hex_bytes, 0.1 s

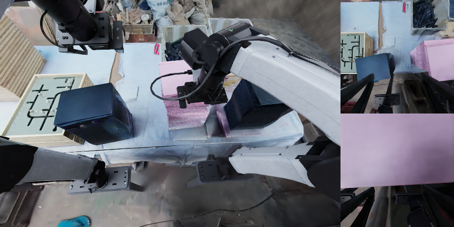R 103 391 271, -1 99 17, 99 -2 14, 97. L -177 242 342, -1 88 48, 100 -2 6, 97. Camera 765, 2 86 51, 100 -3 0

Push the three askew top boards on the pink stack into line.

87B7FD81C80A8BA7FC005800803804800800800000
